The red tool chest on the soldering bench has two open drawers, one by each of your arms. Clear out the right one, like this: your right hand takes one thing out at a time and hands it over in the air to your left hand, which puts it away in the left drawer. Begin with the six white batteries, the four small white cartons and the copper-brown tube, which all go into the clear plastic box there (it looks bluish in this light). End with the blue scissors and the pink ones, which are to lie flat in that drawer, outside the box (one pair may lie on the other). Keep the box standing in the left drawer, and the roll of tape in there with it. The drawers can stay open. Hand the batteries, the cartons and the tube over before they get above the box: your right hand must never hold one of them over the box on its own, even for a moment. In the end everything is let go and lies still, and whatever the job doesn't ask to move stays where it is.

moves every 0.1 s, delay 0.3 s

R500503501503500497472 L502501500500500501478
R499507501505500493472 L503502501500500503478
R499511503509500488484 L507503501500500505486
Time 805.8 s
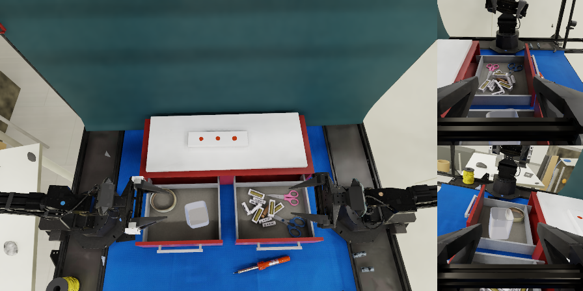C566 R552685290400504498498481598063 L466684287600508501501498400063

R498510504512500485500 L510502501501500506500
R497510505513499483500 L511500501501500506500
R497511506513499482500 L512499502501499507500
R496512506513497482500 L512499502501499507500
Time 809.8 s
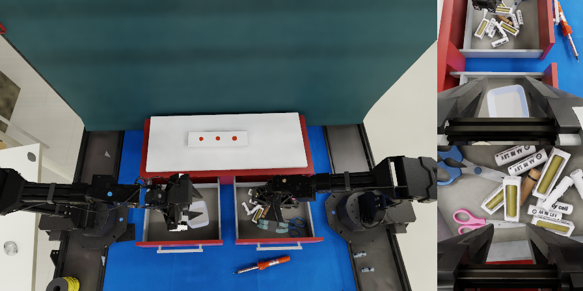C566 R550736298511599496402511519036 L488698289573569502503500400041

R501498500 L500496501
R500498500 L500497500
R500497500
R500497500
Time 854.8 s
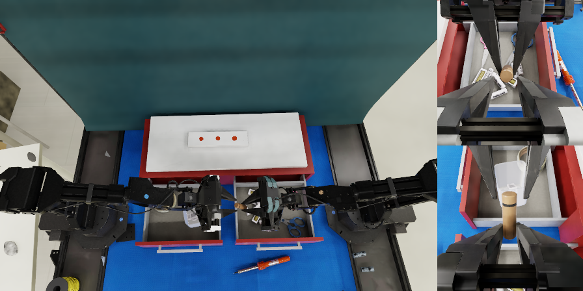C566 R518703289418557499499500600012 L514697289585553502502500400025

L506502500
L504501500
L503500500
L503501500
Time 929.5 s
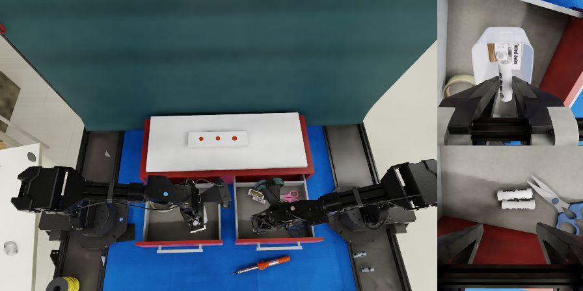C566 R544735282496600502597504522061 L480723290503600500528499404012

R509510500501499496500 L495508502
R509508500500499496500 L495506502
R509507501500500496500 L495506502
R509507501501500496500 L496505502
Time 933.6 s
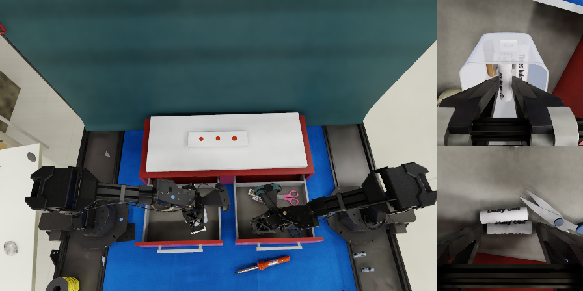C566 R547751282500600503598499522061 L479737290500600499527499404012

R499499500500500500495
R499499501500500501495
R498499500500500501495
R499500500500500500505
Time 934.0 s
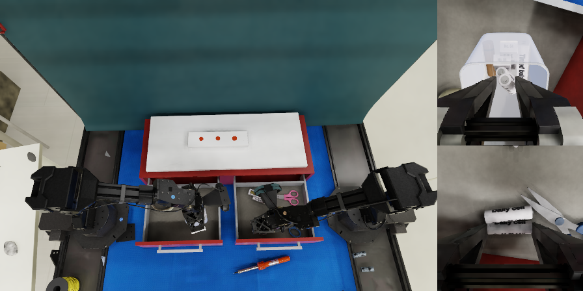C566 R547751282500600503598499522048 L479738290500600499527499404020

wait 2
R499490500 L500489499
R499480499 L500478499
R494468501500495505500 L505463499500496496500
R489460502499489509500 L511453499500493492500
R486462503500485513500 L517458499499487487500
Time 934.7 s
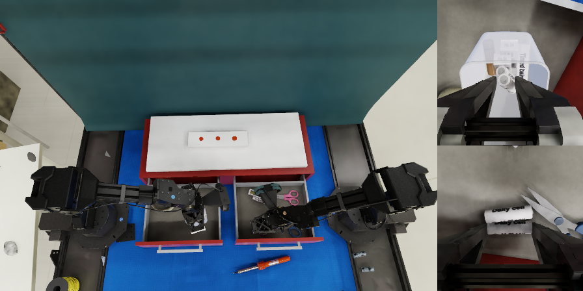C566 R547750282501600503598498522048 L478737290498600499527500404020

R484467504500484514500 L520468499499484485500
R483472506501484515500 L522475498498483483500
R484474506502484515500 L523478498497483483500
R484475506503484515500 L522479498496483483500
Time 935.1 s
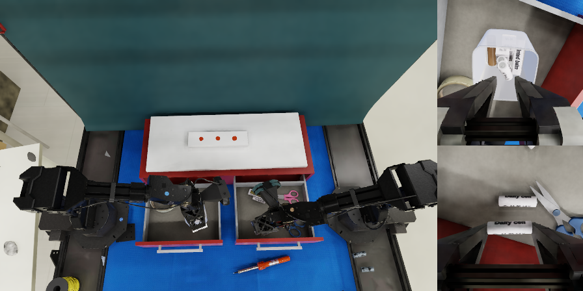C566 R545739282492600502593507536048 L481726290506600499538497407020

R486478506504483514500 L520482498496483483500
R486479506505483514500 L519483497495483484500
R487479506505484514500 L519484497494484484500
R487479506506485515500 L519485497493484484500
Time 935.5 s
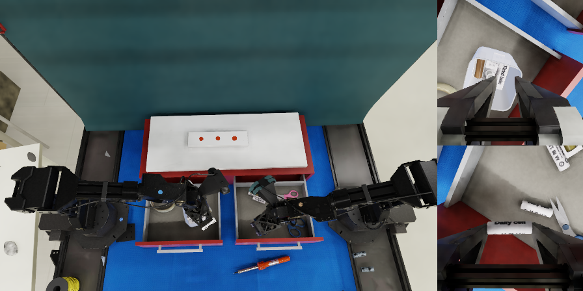C566 R539731283475597500580521556048 L488720290524597500556486418020

R487479506507485515500 L519485497493484484500
R486479506508485514500 L518485497492485484500
R486479506508485514500 L519484496492486484500
R486479506509486514500 L518484495491486484500
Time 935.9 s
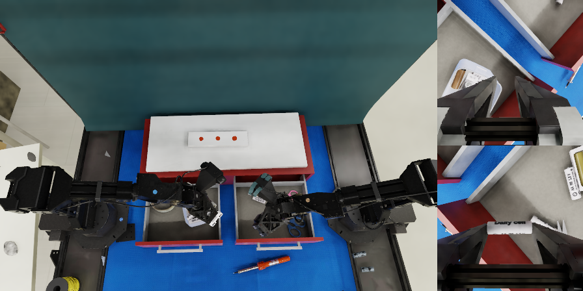C566 R534725284460591499562528574048 L495716291541591501569470434020

R487479506509487515500 L518484495490487484500
R487479506510487515500 L518484496490487484500
R487478506511487515500 L519484495489488484500
R487478506512487514500 L518483495489489484500
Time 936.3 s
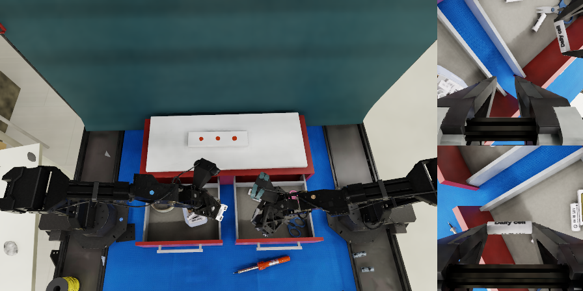C566 R529718286446584499541528587048 L501712291556583502574451453020

R487478506512488514500 L518483495488489484500
R492485505507493510500 L512488495492493489500
R492486505507495509500 L511489495493495490500
R492486504507495509500 L511489495493495490500
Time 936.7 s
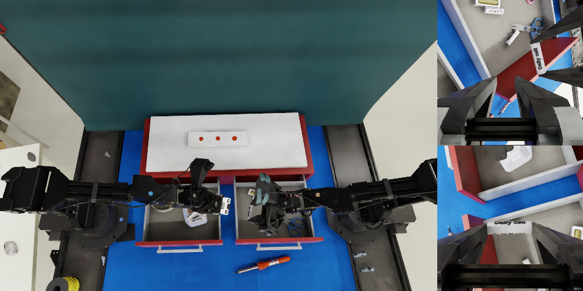C566 R524712287433574498519520596048 L507708291570572502570433474020

R492486504508494509500 L511489495492495490500
R495489503505496507500 L507493495495497493500
R496491504504497506500 L506495495496498494500
R496491504504497506500 L506496494496498495500
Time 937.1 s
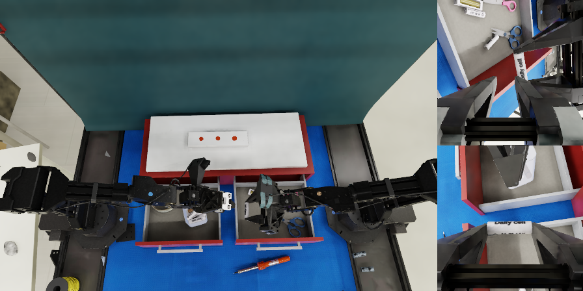C566 R521708288426567499509512599048 L511705291578563503563423487020

R495489504505497506500 L508495495495498494500
R495489504504498506500 L508496495495498494500
R495488504505497507500 L508496496495497494500
R497491504503498506500 L506497496496498495500
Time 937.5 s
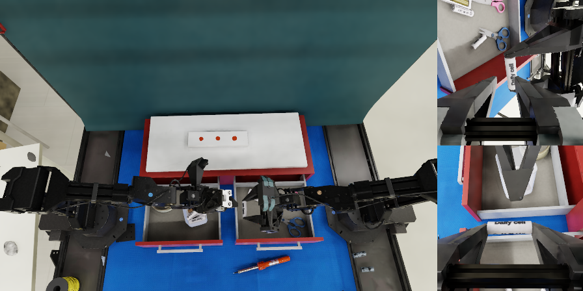C566 R519705288422562498502505600048 L514703290582557503557418496020

R498494503501500504500 L503498495
R500495502 L501500496
R500496502 L501501495
R500497501 L501500496
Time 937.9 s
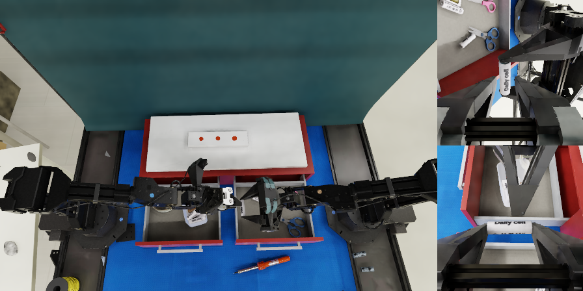C566 R518703288419558498497499600048 L516701291585552503552415503020

R500497501 L501501496
R500496501 L501499496
R501498501 L500500498
hold
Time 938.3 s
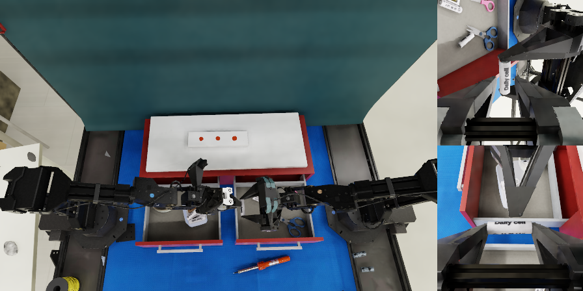C566 R518703289418557499498499600048 L516701290586552503552414504020

hold
hold
hold
hold
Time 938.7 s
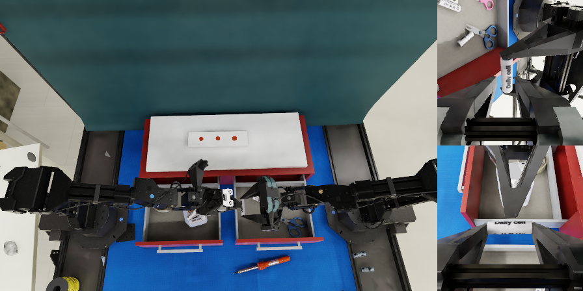C566 R518702289418557499498500600048 L516701289586551503551414502020

hold
L503501499500500500513
L505502497501500501513
L507502497500500500509
L509499497
L510497499
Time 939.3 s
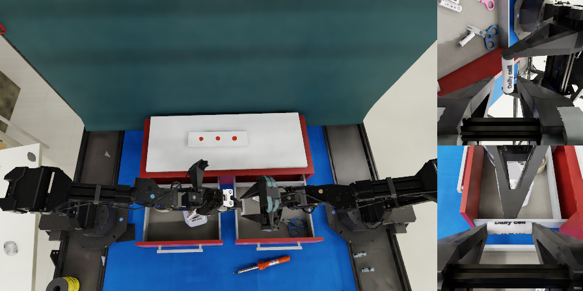C566 R518702289418557499498500600048 L516702289585552503552415502028

L511498500
L509495500
L506494500
L504493500
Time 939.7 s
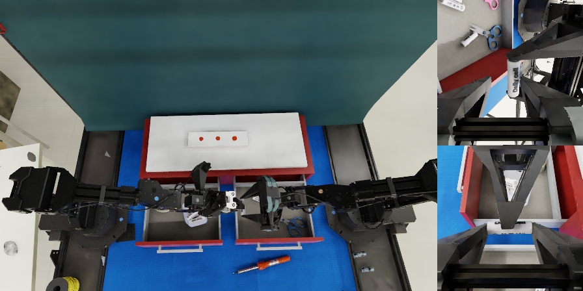C566 R518702289418557499498500600048 L518705289585553503553415502033

L504492500
L503493500
L503493500
L503494500
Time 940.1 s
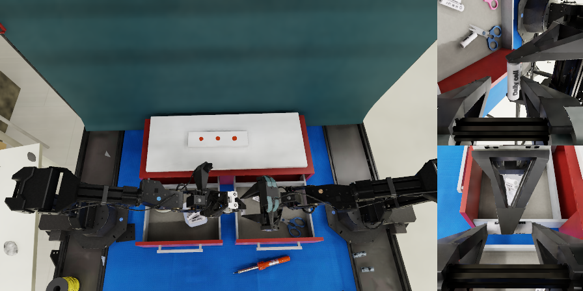C566 R518702289418557499498500600048 L519705289585553502553415502033

L502495500
L501497500
hold
hold
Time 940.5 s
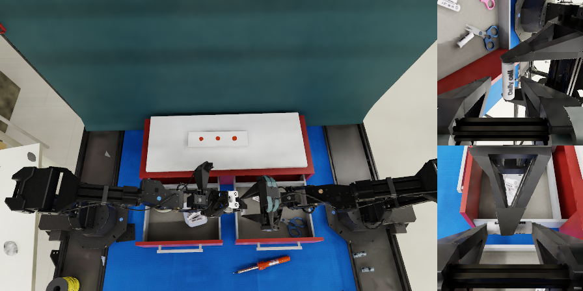C566 R518702289418557499498500600048 L520704289585552502552415502033

hold
hold
L500500500500500500476
L500500500500500500476
L500500500500500500486
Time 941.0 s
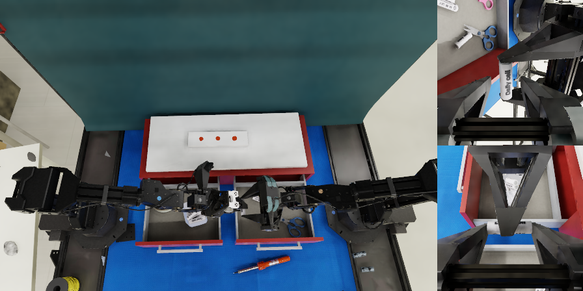C566 R518702289418557499498500600048 L520704289585552503552414502033

hold
hold
hold
L499501500500500501505
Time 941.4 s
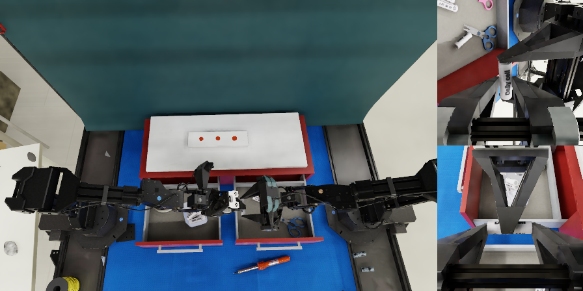C566 R518702289418557499498500600048 L520703289586552503552414502013

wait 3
R499500500500500500514
R499500500500500500509
hold
hold
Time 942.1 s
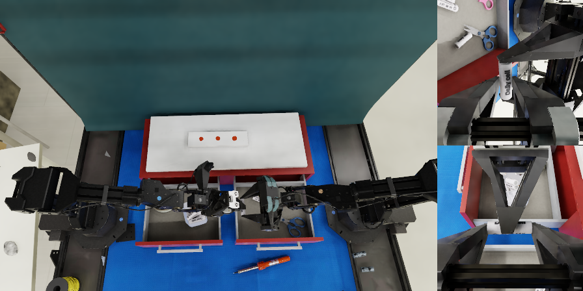C566 R518702289418557499498500600050 L520704289585552503552415502013

hold
hold
hold
R502501500 L495498500501501500500
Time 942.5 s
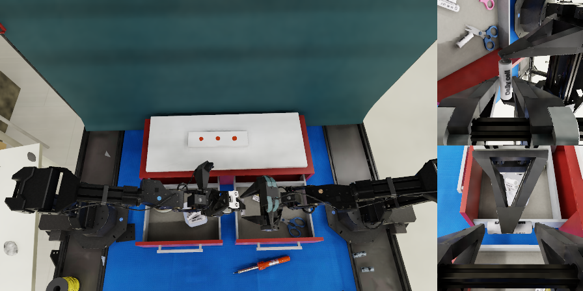C566 R518702289418557499498500600057 L520704289585553503552415502013

R505503500 L490496500502502501500
R511509499500499496500 L483498501507505506500
R517512499501498493500 L478504502511507511500
R519515498501496490500 L477508502514510514500
R519516499501496488500 L478509502515511514500
R518516500500496487500 L480508503514512514500
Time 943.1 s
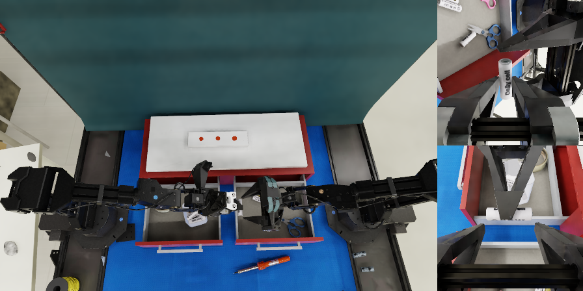C566 R520704289419558498498500600057 L517703288583556502556417495013

R517515499500496487500 L482505503513512513500
R516514499500496488500 L483504503512512513500
R514512499500496488500 L483505505512512513500
R514511498500496488500 L483505504512513513500
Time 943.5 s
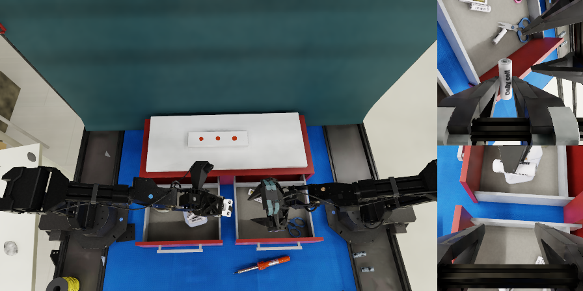C566 R526710288428569495492499600057 L509707288571570501568431473013

R514512499500495488500 L483505505511514513500
R513514498500495488500 L483504505510514513500
R512514499499495488500 L482505505509514514500
R513513498499495488500 L483506505508514514500
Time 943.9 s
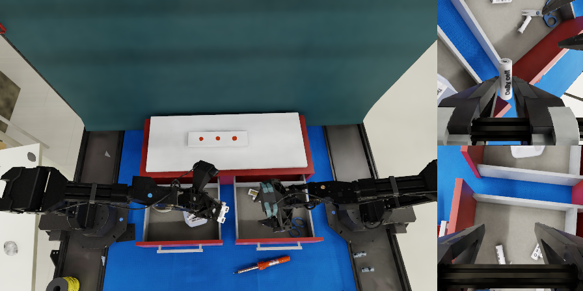C566 R531714288439579492486499599057 L502710288559581501572449453013

R513513499499496488500 L483508506508514514500
R513514498499496487500 L483510506507514515500
R513514499499495487500 L483510506507515515500
R514515499499495487500 L483510507506515515500
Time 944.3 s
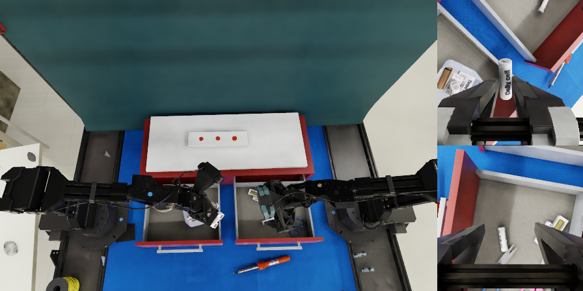C566 R536719287451587489480502598057 L496711288545590500567467434013

R513514498499495488500 L483510506505515515500
R514516498498495488500 L482511506504515515500
R514517498498495488500 L482511505504516515500
R513520498498496488500 L483512506503516515500
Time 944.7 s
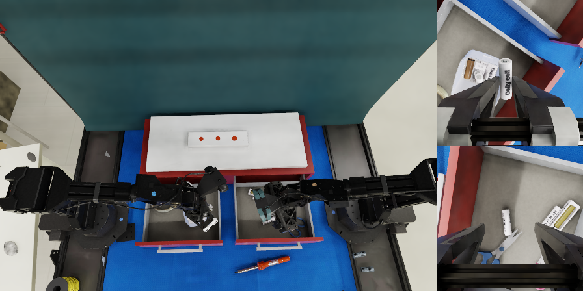C566 R541724287466593486475505597057 L489714288528596500556483419013

R511521498498496490500 L484512506502514514500
R508517498499497493500 L488510505501509510500
R505514500499499496500 L492511504500505507500
R504513499499499497500 L496513504500503505500
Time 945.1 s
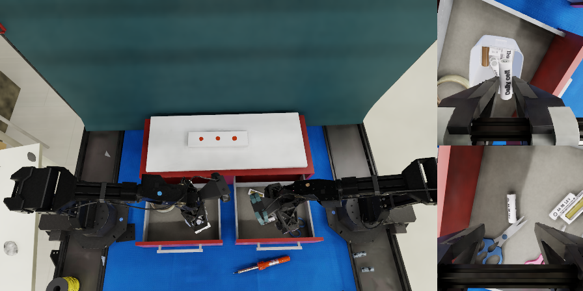C566 R546730286479596484471510595057 L483718289511599500539495408013

R505513500 L496514504500502504500
R505512500 L495514504500502504500
R505512500 L494514504500501504500
R505511499 L494514504500501504500
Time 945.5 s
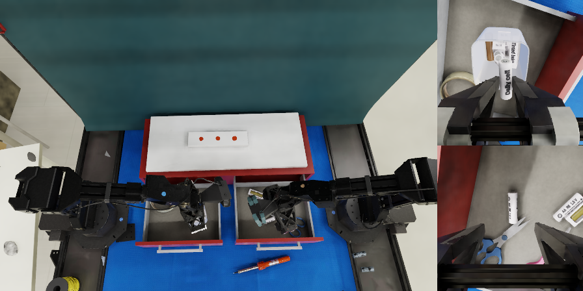C566 R546734286483597483469511595057 L481720289504600500531498405013

R505510500 L494514504500501504500
R505510499 L494513504500501504500
R505508499 L494510503499500503500
R505506500 L495508503
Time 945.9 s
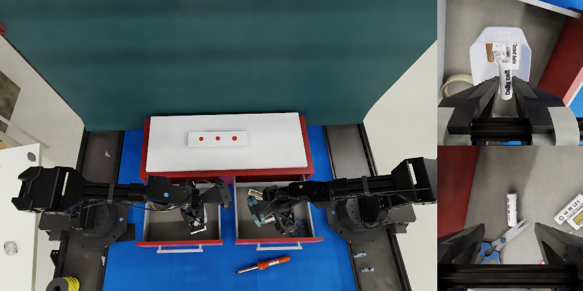C566 R546736286483597483469511595057 L480723289502600500529499404013

R505505500 L496506503
R505504500 L496505503
R505504500 L496505503
R505504499 L496505503
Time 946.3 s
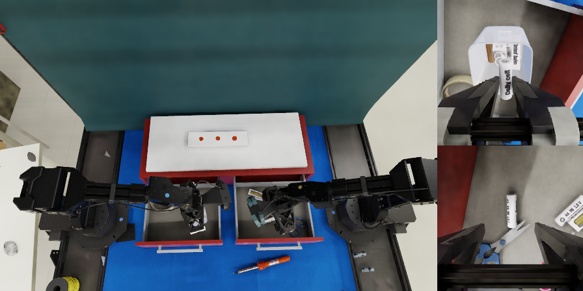C566 R546737286483597483469511595057 L480725289501600500527499404013

R504503500 L497504503
R503502499 L498503502
R502501500 L498501501
L499501500
hold
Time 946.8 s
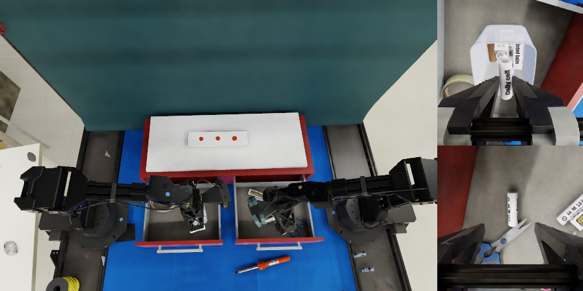C566 R547738286484597483469512594057 L479726290500600499528499404013

hold
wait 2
R500503501500500500465
R501506501500500500465
R501506501500500500478
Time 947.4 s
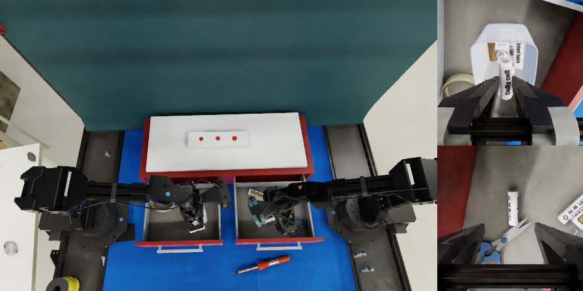C566 R547738286485597482469512594057 L479726290500600499528499404013

R500507502 L500503500
R500507502 L501506500
R500507501 L502506500
R500507501 L502506500
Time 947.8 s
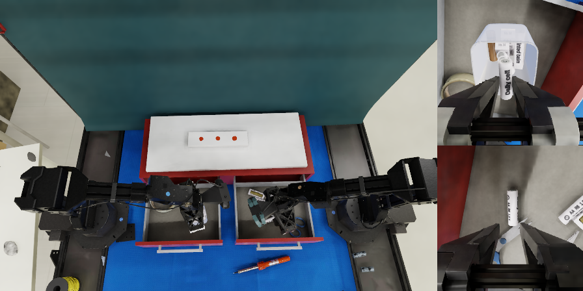C566 R548740286485597482469513594022 L479726290499600499528499404013

R500508500 L502507500
R500507500 L501507500
R500507500 L501507500
R499507500 L501507500
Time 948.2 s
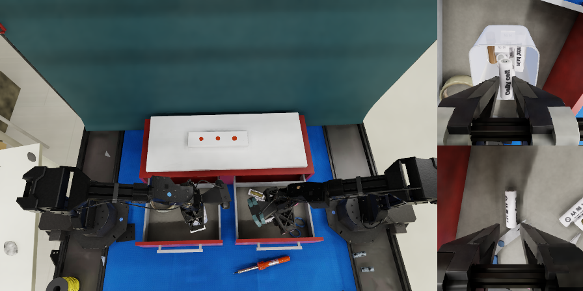C566 R548743286485597482469513594022 L479729290499600499528499404013

R499507500 L500507500
R499507500 L500507500
R499508499501499500500 L501507500
R499507499 L501507500
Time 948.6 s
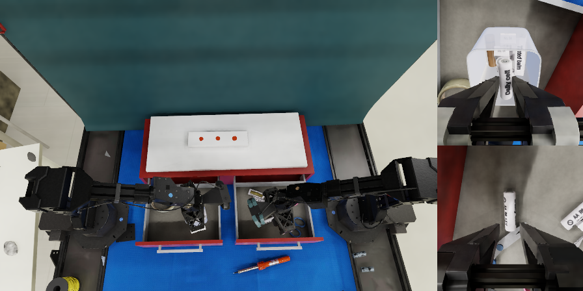C566 R548745286485597482469513594022 L479731290499600499528499404013

R499507498 L500508499
R499508498 L500508499
R499507497 L500506499
R499503497 L501507499
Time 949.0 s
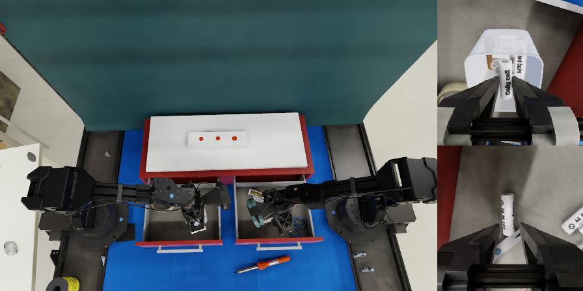C566 R548748287485597483470512595022 L479733290499600499528499404013

R500501497 L501508499
R499500497 L500507499
R500500500500500500500 L500500500
L500500500
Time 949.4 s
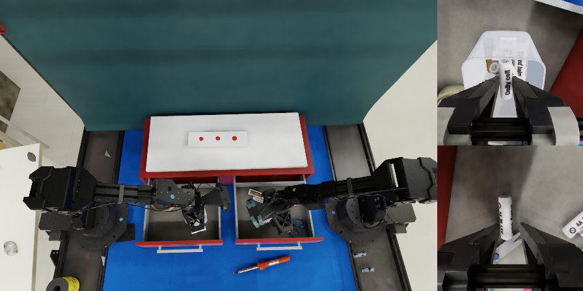C566 R547750287485597483470512595022 L479735290500600499528499404013

hold
hold
hold
R500500498500499501500
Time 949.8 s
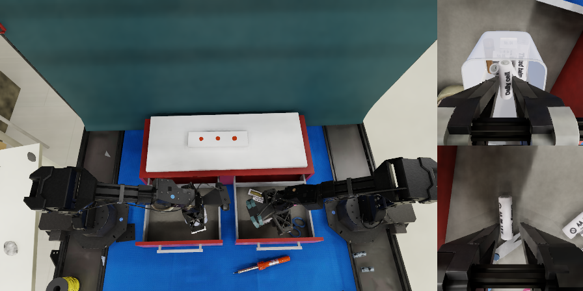C566 R547750287485597483470512595022 L479736290499600499528499404013

R501500496500498501500
R500499497
R500499497 L502499499
R499499498
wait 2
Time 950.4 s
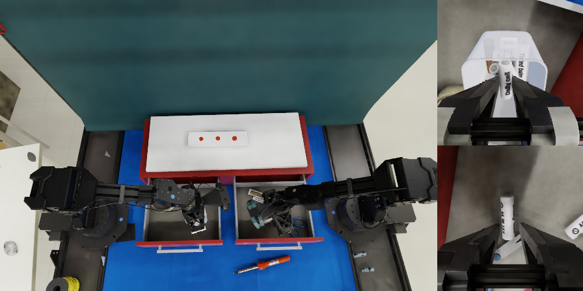C566 R548750286485597483469512594022 L479736290499600499528499404013

hold
R500498499
R500500500
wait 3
R500500500500500500487 L500499500500500499514
R500500500500501500486 L500499500500500499507
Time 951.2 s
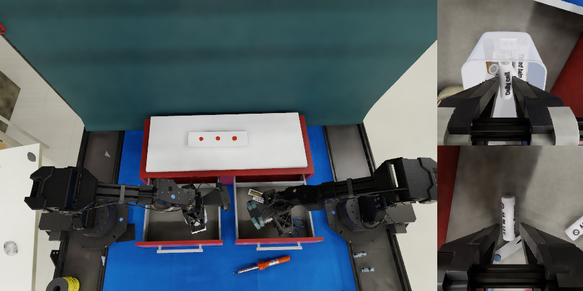C566 R548750286485597483468512594022 L479736290499600499528499404013

R500500500500500500493
hold
hold
hold
